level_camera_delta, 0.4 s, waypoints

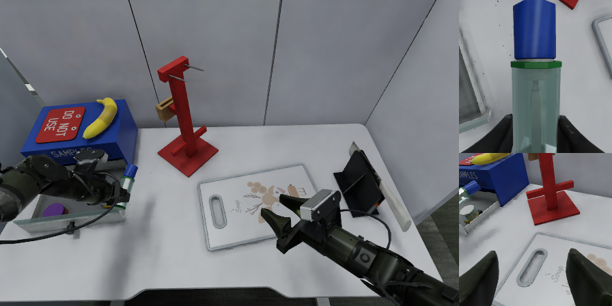R 88 482 246, -66 30 68, 74 18 64, 50. L -283 556 312, 30 90 30, 95 -25 -19, 33. Camera 699, -1 78 63, 100 2 0

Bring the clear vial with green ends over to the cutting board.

R477478469479480548499 L611466461526543481467
